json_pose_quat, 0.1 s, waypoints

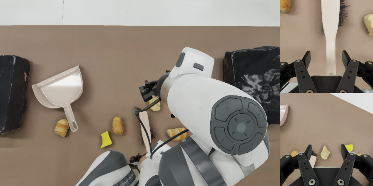R 602 -47 333, 36 14 -92, 43 -90 3, 67. L 331 -31 93, 1 0 -100, 13 -99 1, 67. Camera 496 25 856, 12 -4 -99, -1 -100 3
{"right": {"position": [0.602, -0.047, 0.333], "rotation": [0.031, -0.955, -0.219, -0.197], "gripper": 0.067}, "left": {"position": [0.331, -0.031, 0.093], "rotation": [0.002, 0.998, 0.063, 0.007], "gripper": 0.067}}

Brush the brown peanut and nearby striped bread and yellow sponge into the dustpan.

{"right": {"position": [0.590, -0.063, 0.332], "rotation": [0.043, -0.957, -0.214, -0.192], "gripper": 0.068}, "left": {"position": [0.341, -0.038, 0.098], "rotation": [0.000, 0.998, 0.059, 0.001], "gripper": 0.068}}
